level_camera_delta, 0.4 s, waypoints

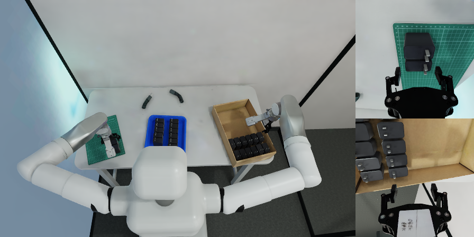R 480 1050 616, -2 98 21, -23 -21 95, 68. L -385 1135 554, -6 99 12, -94 -1 -35, 69. Camera 1218, 0 85 53, 100 0 0

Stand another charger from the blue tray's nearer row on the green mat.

R500500500500500500501 L553467505502507499499
